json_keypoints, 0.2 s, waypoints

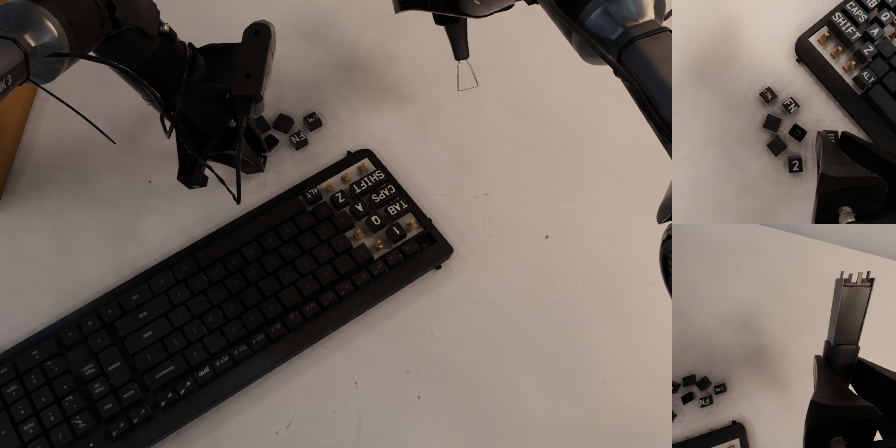R 556 -67 109, 54 19 -82, 34 -94 0, 24. L 420 116 28, -3 -45 -89, -100 6 1, 14. Camera 21 -1 674, 45 4 -89, 6 -100 -2
{"right": {"points": [491.1, -89.9, 206.9, 548.8, -46.2, 108.7, 563.6, -87.2, 108.8]}, "left": {"points": [423.9, 170.5, 134.8, 402.7, 117.1, 28.0, 436.8, 115.1, 27.7]}}

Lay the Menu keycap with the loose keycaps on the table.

{"right": {"points": [491.3, -90.0, 207.0, 552.9, -57.5, 108.7, 559.6, -76.3, 108.8]}, "left": {"points": [425.1, 173.4, 125.6, 395.3, 120.3, 19.3, 444.4, 117.5, 18.3]}}
